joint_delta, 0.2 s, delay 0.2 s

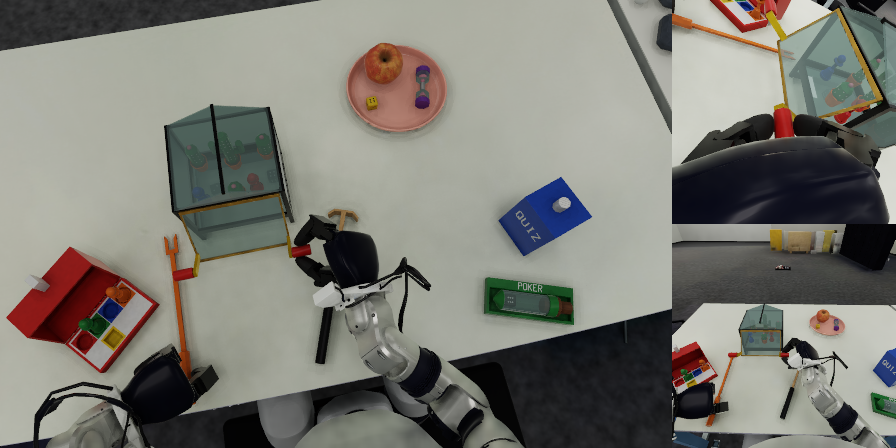R joints -14 -5 39 -8 -26 48 -19, 350 32 106, 33 79 -51, 90 -9 43, 16, tips -19 73 128, -18 95 123, -47 35 52. L joints 9 71 -15 8 96 -51 57, 203 255 14, 22 1 -97, 5 -100 0, 14, tips 20 75 129, 16 92 128, 49 36 55. Camera 181 6 755, 30 -5 -95, -18 -98 0

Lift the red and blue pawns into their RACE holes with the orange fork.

R443497527365461680584484i500500500 L494513476500482517498486
